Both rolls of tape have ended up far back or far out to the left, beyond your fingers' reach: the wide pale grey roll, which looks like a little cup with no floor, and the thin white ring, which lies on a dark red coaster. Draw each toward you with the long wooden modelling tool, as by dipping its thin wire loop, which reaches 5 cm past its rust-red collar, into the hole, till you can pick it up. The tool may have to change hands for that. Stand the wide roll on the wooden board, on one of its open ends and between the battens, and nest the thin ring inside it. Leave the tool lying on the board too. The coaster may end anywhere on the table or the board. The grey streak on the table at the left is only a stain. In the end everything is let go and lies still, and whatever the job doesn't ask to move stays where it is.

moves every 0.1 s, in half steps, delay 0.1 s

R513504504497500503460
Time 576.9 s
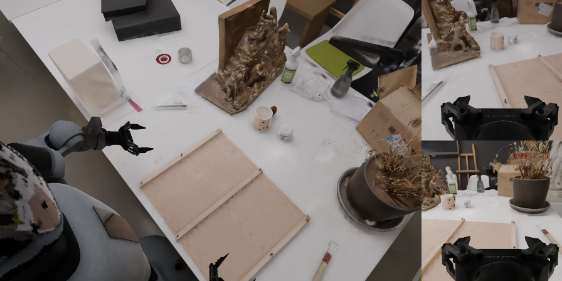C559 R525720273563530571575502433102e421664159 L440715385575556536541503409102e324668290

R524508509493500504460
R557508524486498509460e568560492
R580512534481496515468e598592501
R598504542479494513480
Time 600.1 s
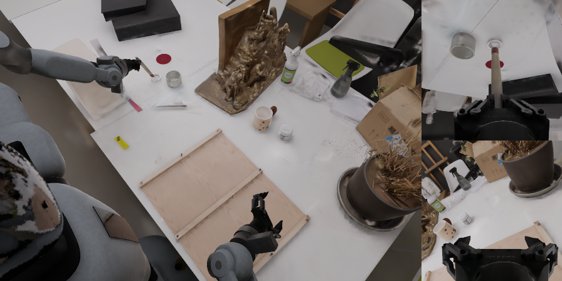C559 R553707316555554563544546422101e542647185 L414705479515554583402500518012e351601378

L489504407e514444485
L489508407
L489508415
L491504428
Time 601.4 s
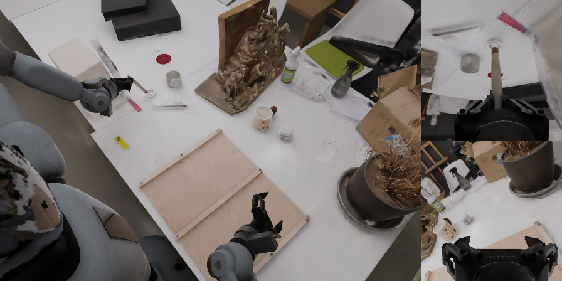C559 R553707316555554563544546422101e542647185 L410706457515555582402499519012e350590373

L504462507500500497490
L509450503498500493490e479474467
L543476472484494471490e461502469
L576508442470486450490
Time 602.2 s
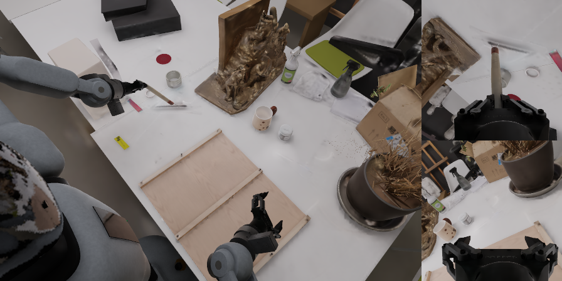C559 R553707316555554563544546422101e542647185 L434705441539564567416554497012e340597368

L588532424464482442490
L584532422464482445490
L577540415462482450490
L572542414462480453490
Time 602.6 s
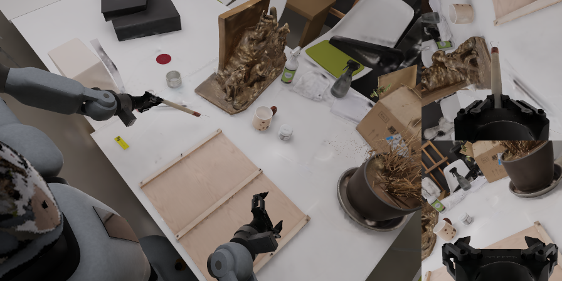C559 R553707316555554563544546422101e542647185 L451712425556561556447579468012e339609372

L565546410462478456490
L559550408461478460490
L551554402459478465490
L546556401459478467490
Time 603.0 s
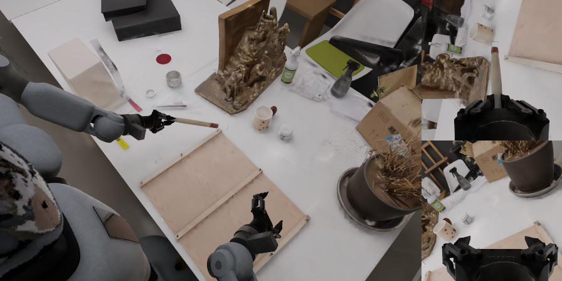C559 R553707316555554563544546422101e542647185 L464721407565557550480576439012e344622378

L541562395458478469490
L538564396457478470490
L535564396457478473490
L534564400457476473490
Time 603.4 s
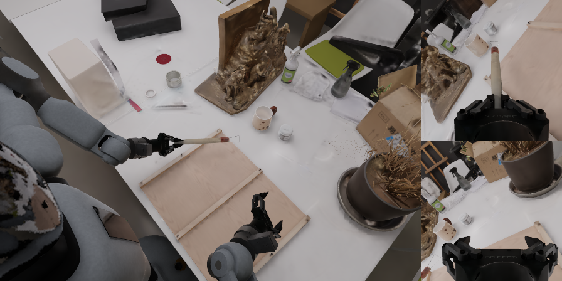C559 R553707316555554563544546422101e542647185 L473733385571556544508555417012e352638382

L534566400457476473490e527608492
L532566401457476473490e520614475
L532564407457476473490
L532564410458476474490
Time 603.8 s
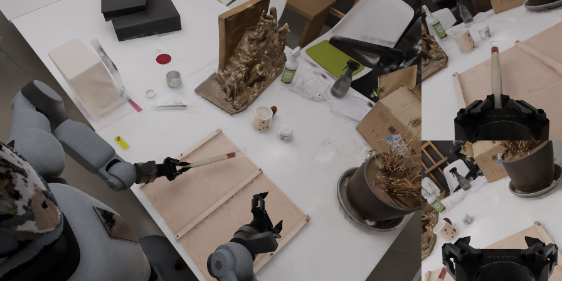C559 R553707316555554563544546422101e542647185 L481746364575553538532521408012e358659380

L523560429468480481490
L514558444477486487490
L506546476489492495490
L498540493e498526479
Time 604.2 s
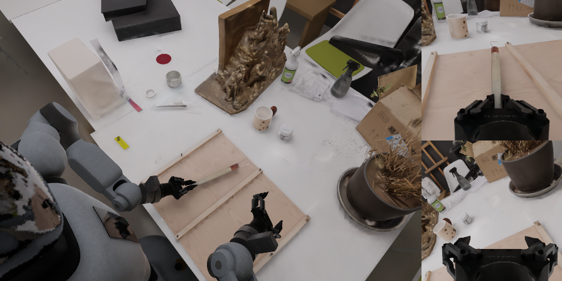C559 R553707316555554563544546422101e542647185 L485756351577552536543500410012e362673375

L497526503e492514485
L496518502
L500506503501500499524
L500502500500500500524
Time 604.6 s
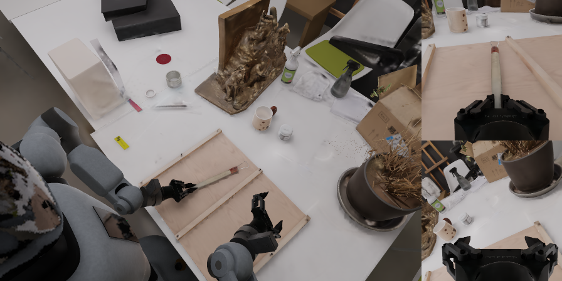C559 R553707316555554563544546422101e542647185 L485759352577552537543500410015e362676373

L499504499500500500520
L500502500500500500506
hold
hold
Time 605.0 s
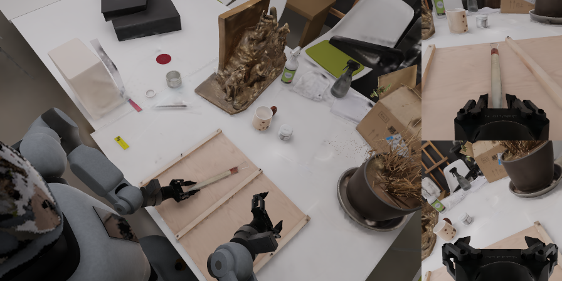C559 R553707316555554563544546422101e542647185 L485759352577552537543501410034e361675373

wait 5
L500482500
L500464500
L498442523499496499540
L496432545499492499540
L491442585500486500540
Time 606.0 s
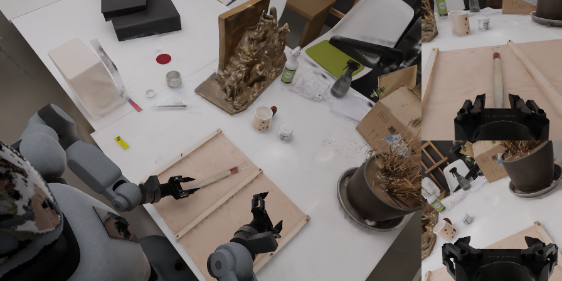C559 R553707316555554563544546422101e542647185 L484751356576553539546500411064e359670375

L486460608497482500537
L483466624500480500525e471444514
L483466624500482500513e471450508
L480470624499482501500
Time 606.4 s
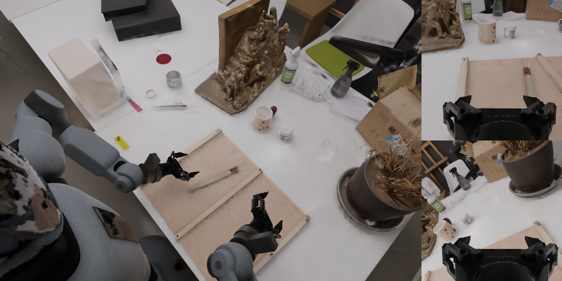C559 R553707316555554563544546422101e542647185 L480744382568555548558498419100e355658379

L479472628500480503500
L480470627501480501500
L481470628500480500500
L477474629499480501500
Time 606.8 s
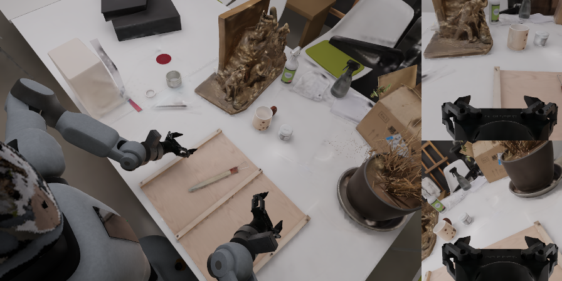C559 R553707316555554563544546422101e542647185 L475740407560557556570497428100e352650381

L474476630500478503500
L469482630501478501500e493488499
L467486626501478501500e494496497
L457494627499476504500
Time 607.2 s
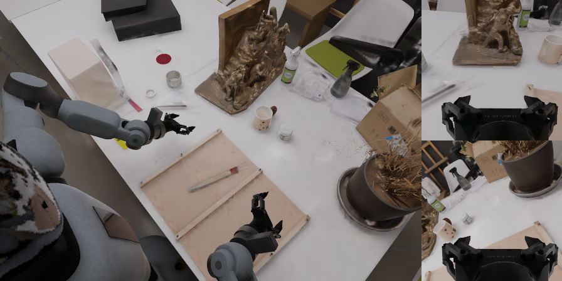C559 R553707316555554563544546422101e542647185 L470737429551558563579497438100e352647381

L457494627499476504500
L455494630500476503500
L453502626499474501500
L449510622499474501500e513538495
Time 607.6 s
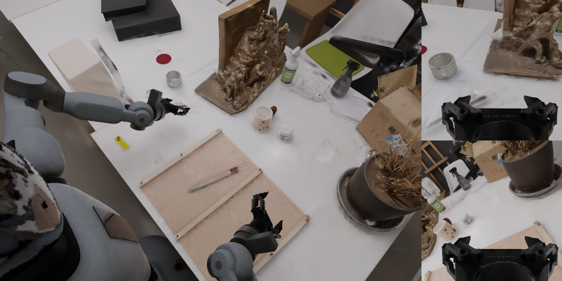C559 R553707316555554563544546422101e542647185 L461738453538561569588498453100e353649382

L447512623500474503500e515546495
L440516622499472504500
L442514621497472503500
L447508612499474501500
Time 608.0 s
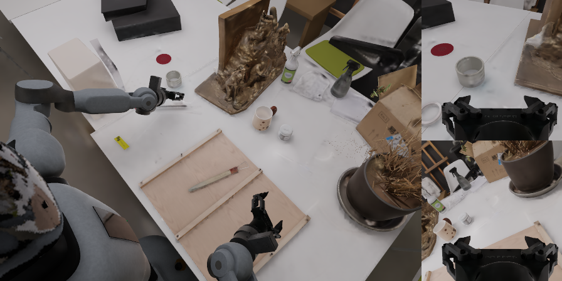C559 R553707316555554563544546422101e542647185 L451741477524563573595499469100e358657382

L452510601499478501500
L467506568499486501500
L475500545501490501500e518524498
L491498522e510518495
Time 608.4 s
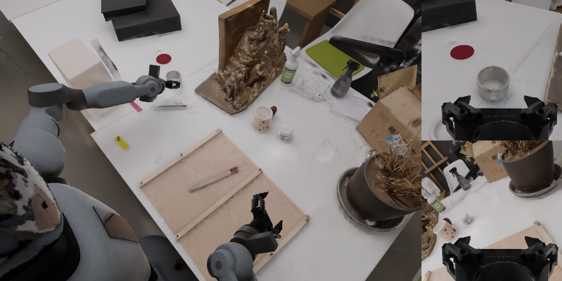C559 R553707316555554563544546422101e542647185 L444742491516564575598500480100e363662382

L497502506
L496500502
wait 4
L503510520
L507522537
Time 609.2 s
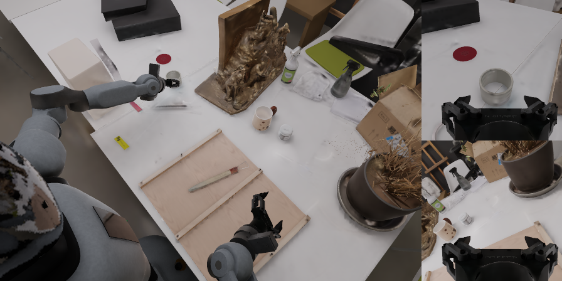C559 R553707316555554563544546422101e542647185 L444743493515564576598500480100e367665382

L507536551
L505544559
L500542555
L496540545
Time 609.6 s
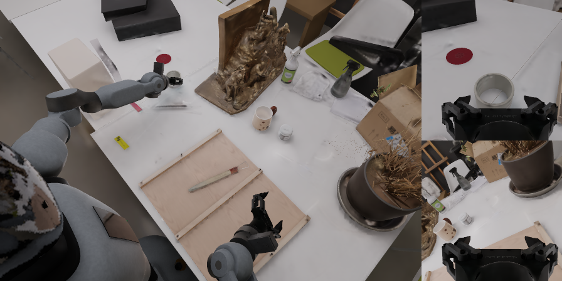C559 R553707316555554563544546422101e542647185 L448751504516564576598500480100e377670383

L494526533
L495518520
L496508510499498501471
L500504503499500501471
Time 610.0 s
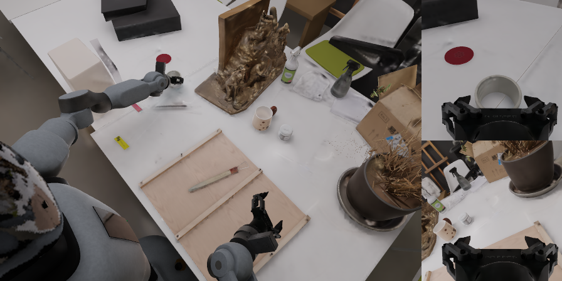C559 R553707316555554563544546422101e542647185 L447754508515564575598500481093e383671384

L501500501500500500479
L501500501500500500490
L500500500500500500490
L501500499500500500490
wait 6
L500482500
L499464501
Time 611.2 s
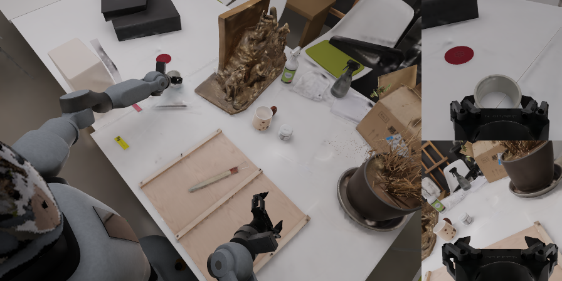C559 R553707316555554563544546422101e542647185 L447754507514565575598501481083e382671384

L510440490501504499490
L522426474501506499490
L556442437501516499490
L582458410500522497490
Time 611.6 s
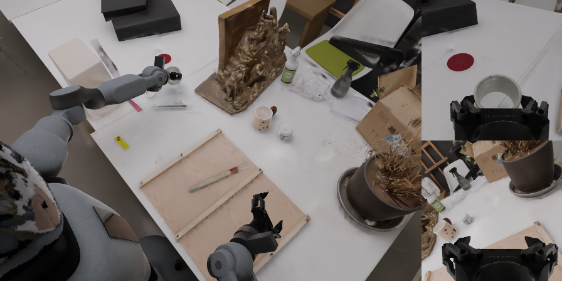C559 R553707316555554563544546422101e542647185 L451742502517564575597501477083e375667384

L590472392499526499490
L591468394501526499490e471506487
L584468395501524499490e478510485
L583474391499524499490
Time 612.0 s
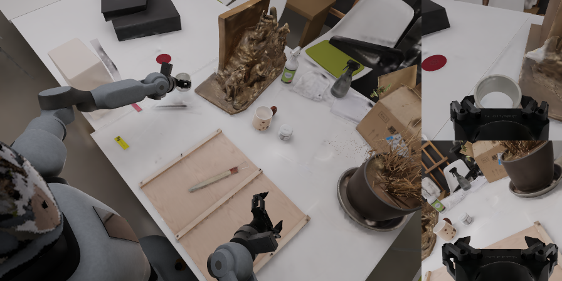C559 R553707316555554563544546422101e542647185 L467737481530564571592500461083e369666382

L580478388499524499490
L572480392501522499490
L567492385501522499490
L566496383500522500490
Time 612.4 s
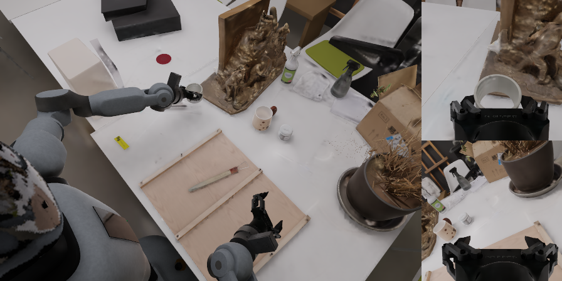C559 R553707316555554563544546422101e542647185 L483734456542564564584500446083e366668381

L560502381500522500490
L558506379501522499490e499528483
L553516374500522500490e501534479
L550518371499520499490
